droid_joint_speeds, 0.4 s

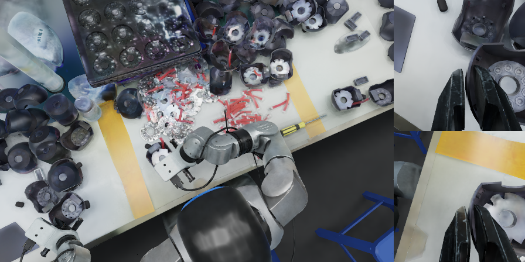R joints -45 -22 49 -35 1 73 59, 172 52 77, -12 60 -79, 98 18 -1, 6. L joints 33 57 41 -22 -85 47 27, 198 386 72, 62 33 -71, 46 -89 -1, 7. Camera 102 8 958, 15 -8 -99, -47 -88 0

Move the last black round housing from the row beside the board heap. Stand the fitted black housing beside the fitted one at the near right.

[0.26, -0.42, -0.42, -0.42, 0.06, 0.17, 0.12, 1.00, 0.28, -0.22, 0.08, -0.20, 0.35, -0.24, -0.91, 1.00]
